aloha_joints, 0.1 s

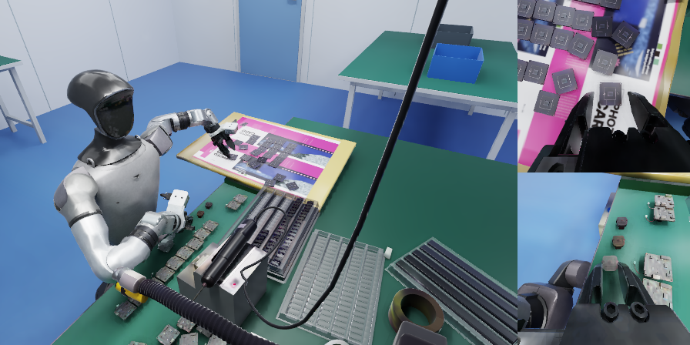R joints -61 -24 83 -27 53 40 -1, 86 113 30, -21 74 -64, 97 26 -2, 20. L joints 53 51 64 15 -28 30 -59, 22 474 71, 50 16 -85, 19 -98 -7, 48. Camera 641 -440 729, -39 72 -57, 88 47 0
[0.928, 0.884, 1.120, 0.258, -0.489, 0.519, -1.032, 0.59, -1.065, -0.421, 1.457, -0.474, 0.934, 0.691, -0.017, 0.25]

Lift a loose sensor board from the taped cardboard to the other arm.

[0.889, 0.897, 1.066, 0.308, -0.465, 0.486, -1.026, 0.61, -1.046, -0.415, 1.491, -0.426, 0.874, 0.646, 0.000, 0.10]
